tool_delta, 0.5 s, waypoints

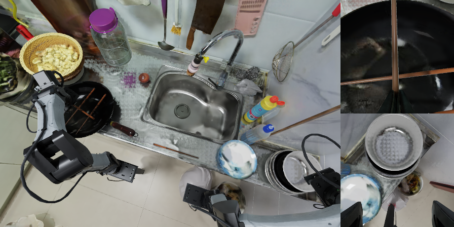R 437 500 -35, 42 89 17, 41 -2 -91, 68. L -481 678 323, -38 87 31, 54 -6 84, 5. Camera 819, 0 93 36, 100 0 0

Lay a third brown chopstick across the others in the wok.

R500500500500500500501 L472473563510488494495
